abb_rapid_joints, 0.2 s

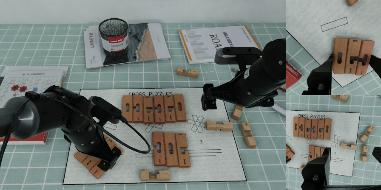R joints 20 94 -67 4 46 12, 359 -163 116, 32 13 -94, 10 -99 -10, 99. L joints -28 100 -56 1 43 11, 285 140 20, 9 -9 -99, -63 -78 1, 86. Camera 30 35 560, 62 -1 -78, -1 -100 0
T_ROB_R: MoveAbsJ [20.5,93.5,-67.0,3.6,45.6,11.7], vmax, fine, tool0;
T_ROB_R: g_MoveTo 99.2;
T_ROB_L: MoveAbsJ [-27.6,99.6,-55.7,0.7,42.5,10.7], vmax, fine, tool0;
T_ROB_L: g_MoveTo 86.1;

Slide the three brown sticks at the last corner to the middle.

T_ROB_R: MoveAbsJ [17.3,83.7,-51.9,0.1,36.4,6.3], vmax, fine, tool0;
T_ROB_R: g_MoveTo 99.5;
T_ROB_L: MoveAbsJ [-28.0,99.4,-55.4,1.5,41.9,9.6], vmax, fine, tool0;
T_ROB_L: g_MoveTo 81.6;
